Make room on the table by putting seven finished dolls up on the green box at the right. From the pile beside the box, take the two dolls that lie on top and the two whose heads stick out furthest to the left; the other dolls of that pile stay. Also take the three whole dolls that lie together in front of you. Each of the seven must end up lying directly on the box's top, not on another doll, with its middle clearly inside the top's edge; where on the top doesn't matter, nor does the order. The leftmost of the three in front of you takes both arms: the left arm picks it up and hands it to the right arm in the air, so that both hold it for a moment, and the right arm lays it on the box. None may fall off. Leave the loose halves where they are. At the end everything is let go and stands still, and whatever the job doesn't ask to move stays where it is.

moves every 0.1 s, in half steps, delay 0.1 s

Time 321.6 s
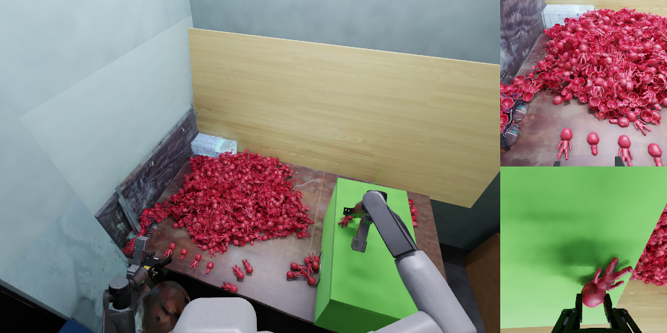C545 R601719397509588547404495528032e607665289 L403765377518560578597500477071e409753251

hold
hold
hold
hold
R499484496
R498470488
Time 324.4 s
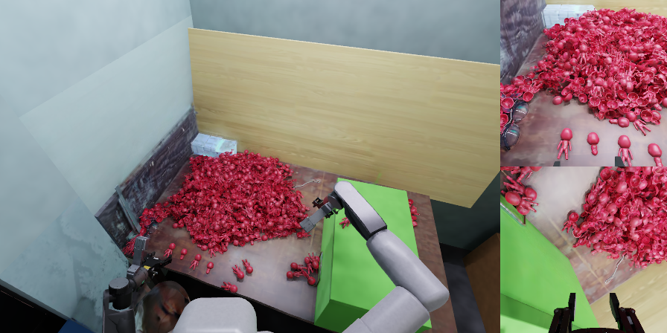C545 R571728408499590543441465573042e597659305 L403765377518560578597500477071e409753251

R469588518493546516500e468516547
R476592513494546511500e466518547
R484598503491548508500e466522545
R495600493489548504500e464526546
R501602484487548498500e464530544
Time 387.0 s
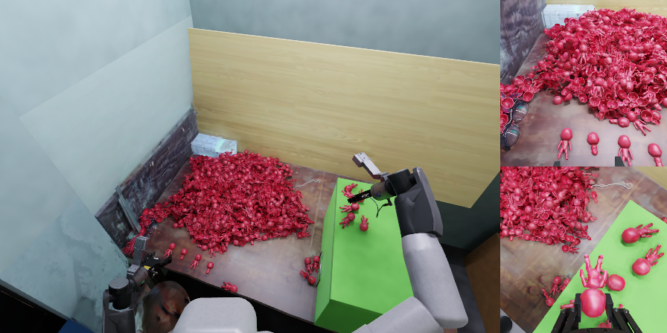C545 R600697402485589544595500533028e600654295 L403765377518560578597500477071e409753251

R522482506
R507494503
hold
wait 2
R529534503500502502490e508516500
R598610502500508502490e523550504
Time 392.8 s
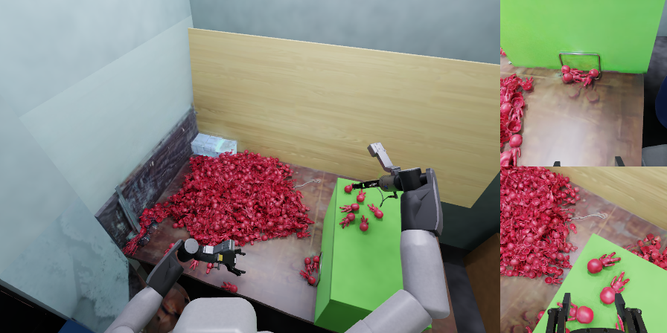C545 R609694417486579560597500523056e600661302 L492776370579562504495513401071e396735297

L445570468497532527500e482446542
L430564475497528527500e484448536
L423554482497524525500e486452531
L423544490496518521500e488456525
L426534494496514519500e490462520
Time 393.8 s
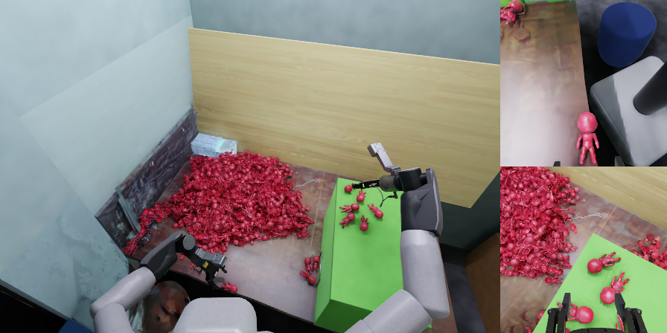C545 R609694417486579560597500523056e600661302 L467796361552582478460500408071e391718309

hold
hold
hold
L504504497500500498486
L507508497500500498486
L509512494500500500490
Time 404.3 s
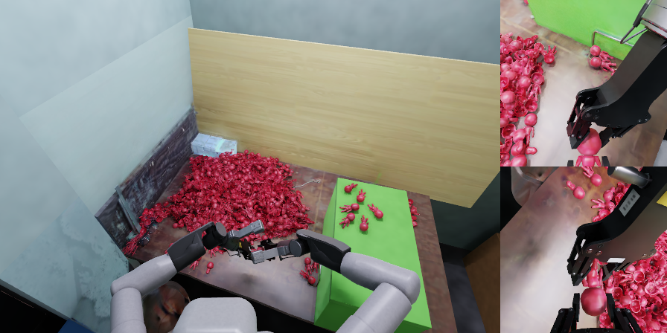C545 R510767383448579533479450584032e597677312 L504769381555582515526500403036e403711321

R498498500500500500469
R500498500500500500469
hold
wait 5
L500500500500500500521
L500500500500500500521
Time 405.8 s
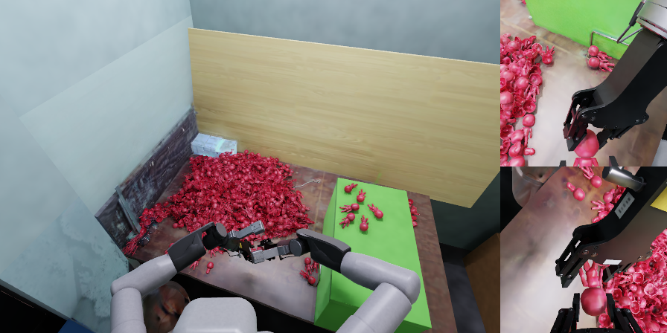C545 R509766383448579533478450584032e597677312 L504769380555582514525500403056e403711321

L490486500
L481474498
L467454498
L459444498
L446438504
L436438508
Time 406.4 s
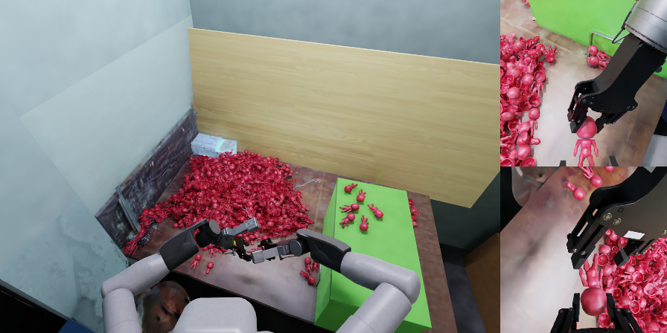C545 R510766383448579533478450584032e597677312 L499762379555582514525500403056e398708319

L441448511
L453458511
L476476505e485474495
L493490503e494482501
hold
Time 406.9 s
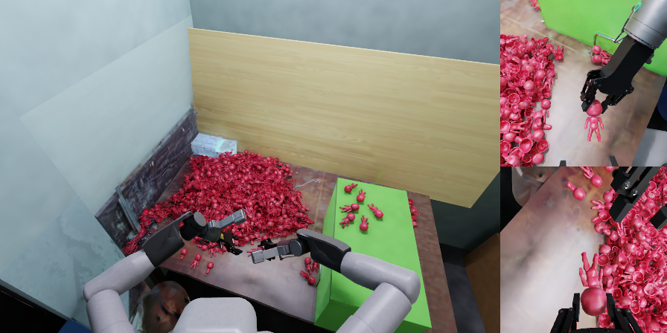C545 R510766383448579533478450584032e597677312 L487752381556582515525500403056e390700316

hold
hold
hold
R516488507500504500490
R532476516500508500490
R557456530502514500490
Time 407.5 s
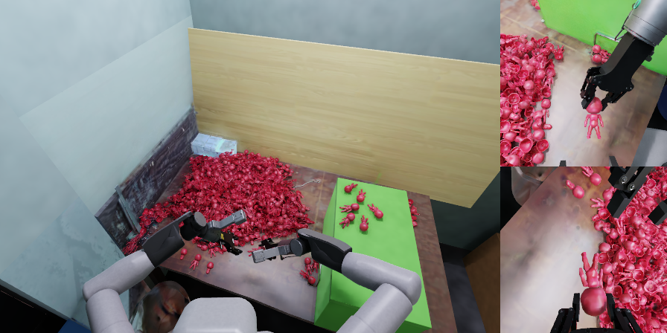C545 R512766383449579534480451585032e598677311 L487752381555582515525500403056e390699316

R573442539502520502490
R584432547502522502490
R587430548502522500490
R589426552502524500490
R587426550502524502490
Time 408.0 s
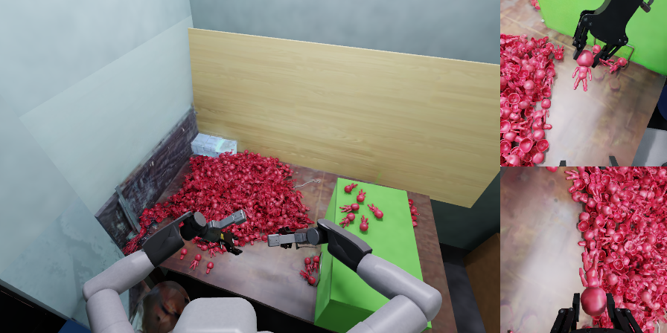C545 R531753392455579542495451587032e604675302 L487752381555582515525501403056e390699316

R587426550504522501490
R589426548504522501490
R589426548502524502490
R589426548502524500490
R588426546502522500490
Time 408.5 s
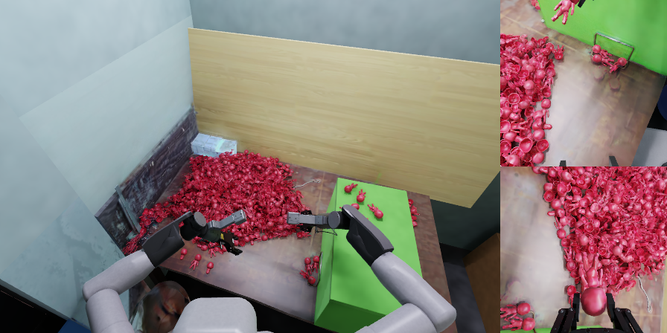C545 R553737404465579550513451586032e606673297 L487752381555582515525501403056e390699316

R588426544502522500490
R589426540502522500490
R586426536504520499490
R590426532504516501490
R592426525502512500490
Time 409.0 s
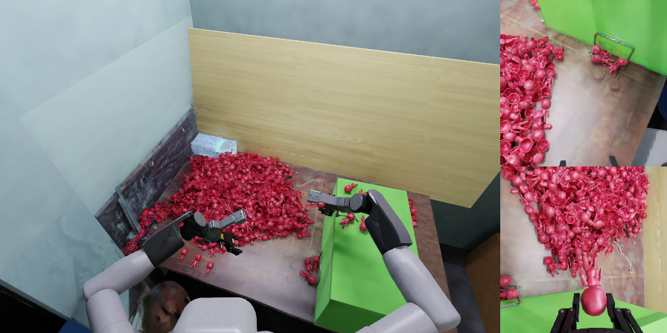C545 R574722412474579556527451583032e606670296 L487752381555582515525501403056e390699316

R594424521502508500490
R593422519502508500490
R592428515502510500490
R588430514502508500490
R567444510502506500490
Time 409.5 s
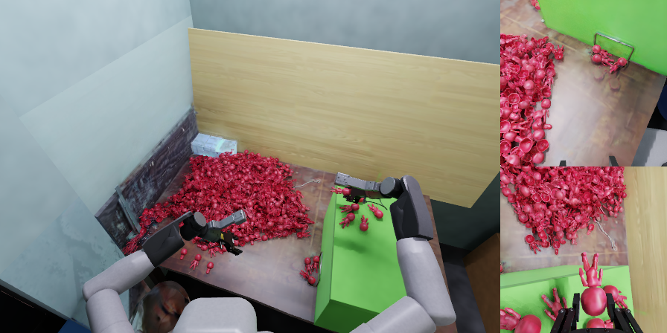C545 R600704416479579558535451580032e603666300 L487752381555582515525501403056e390699316

R551458509
R521478504
R505490503
R494498501
R496498501
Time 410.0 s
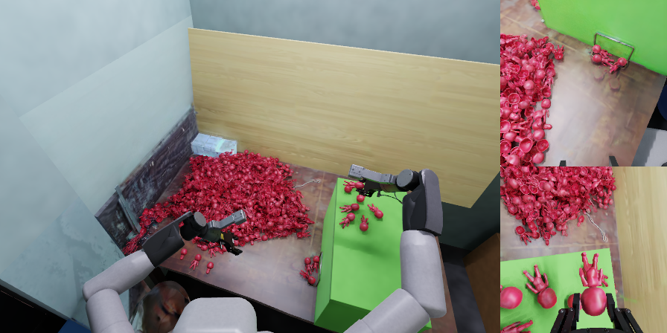C545 R609697418481578559537450578032e600663303 L487752381555582515525501403056e390699316

R496498501
R496498501
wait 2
R519512504500510502490e504506497
R572544513501534504490e509520496
R638584508501560504490e515534495
R683612485498574500490e520542490
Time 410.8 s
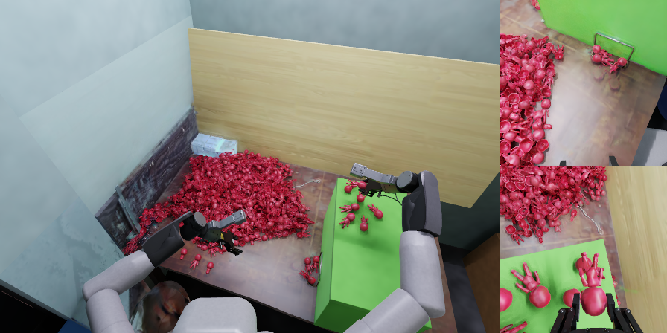C545 R617702420489577563550450571032e600665304 L487752381555582515525501403056e390699316

R682610463495570497490e519540490
R629580461493548497490e511530494
R559538477496520499490e504514499
R515510495
R506500499
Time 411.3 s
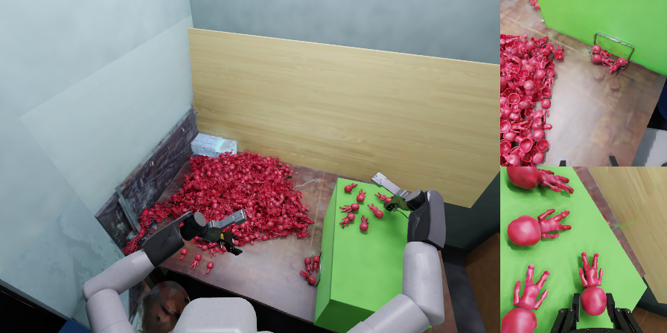C545 R647719415515579560573451547032e603672302 L487752381555582515525501403056e390699316

R506500499
R504502499
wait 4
R500500500500500500514
R500500500500500500513
R500500500500500500511
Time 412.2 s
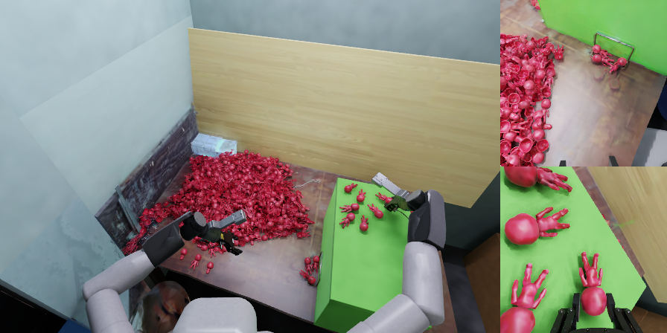C545 R647720415515579560573450546037e603672302 L487752381555582515525501403056e390699316

hold
hold
hold
hold
R498484490
R497468482
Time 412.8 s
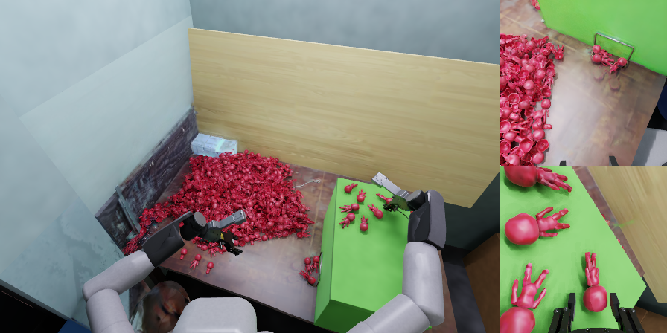C545 R647720415515579560573450546043e603672302 L487752381555582515525501403056e390699316

R492444471
R489430465
R490432469
R491440473
R495466485
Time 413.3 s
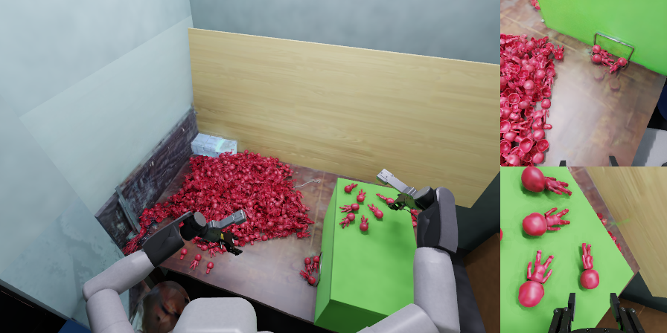C545 R645707407516579559573450547043e606669295 L487752381555582515525501403056e390699316

R497484496
hold
hold
hold
hold
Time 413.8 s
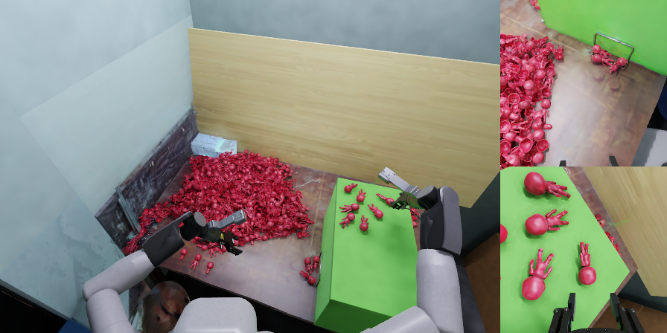C545 R645704406515579560573450546043e607668293 L487752381555582515525501403056e390699316

hold
hold
hold
hold
hold
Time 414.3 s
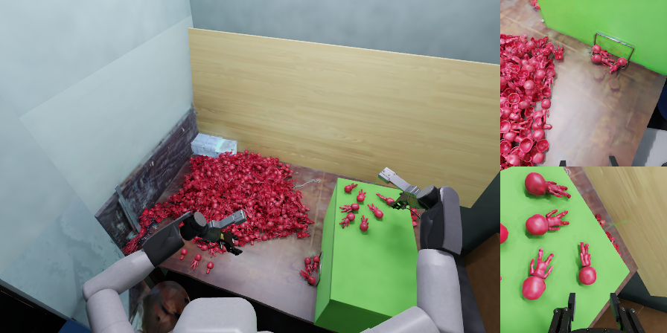C545 R645704406515579560573450547043e607668293 L487752381555582515525501403056e390699316

hold
hold
hold
hold
hold
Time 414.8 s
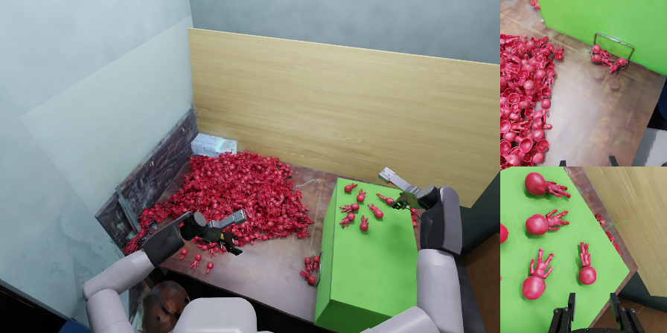C545 R645704406515579560573450547043e607668293 L487752381555582515525501403056e390699316

done
